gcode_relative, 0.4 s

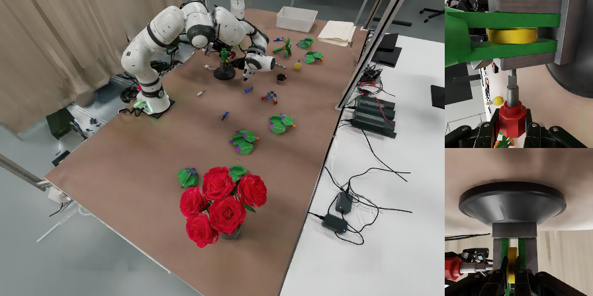R 216 -26 91, -94 14 -33, -15 -99 0, 12. L 198 78 96, 90 12 -42, -43 5 -90, 33. Camera 859 -1159 866, -32 51 -80, 86 50 -3

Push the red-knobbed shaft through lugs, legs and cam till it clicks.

T1 G91 G1 X-0.4 Y-0.3 Z-0.4 A-0.2 B-0.1 C0.1 S0.4
T2 G91 G1 X-0.7 Y-4.7 Z0.1 A0.0 B0.0 C0.0 S0.1
